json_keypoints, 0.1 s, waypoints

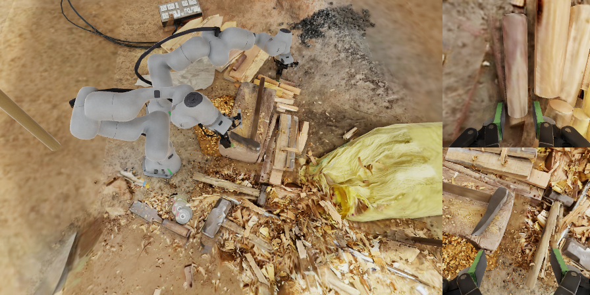R 346 -245 371, 44 0 -90, 3 -100 1, 88. L 731 367 23, 2 -25 -97, -40 -89 22, 40. Camera 260 -875 1524, 3 45 -89, 100 -7 0
{"right": {"points": [293.1, -244.6, 478.7, 344.2, -190.8, 370.1, 347.3, -298.4, 371.6]}, "left": {"points": [728.2, 397.7, 139.2, 718.4, 340.7, 29.8, 742.7, 394.1, 16.4]}}

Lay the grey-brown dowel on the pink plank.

{"left": {"points": [729.5, 395.9, 134.1, 720.8, 340.5, 23.9, 745.4, 393.6, 11.5]}}
